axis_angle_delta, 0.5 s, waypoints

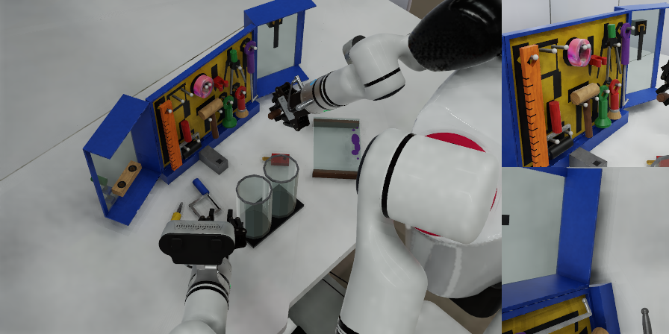R 416 -41 117, 62 -3 -78, -77 12 -62, 14. L 302 212 150, 62 -66 -42, -73 -68 0, 23. Camera -146 582 1050, 43 -42 -80, -70 -72 0

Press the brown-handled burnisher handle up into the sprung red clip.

right position: 1.6 2.8 4.1; rotation: 0.78 -0.28 -0.56 39.1; gripper: 0.0
left position: 0.0 0.0 0.0; gripper: 2.3
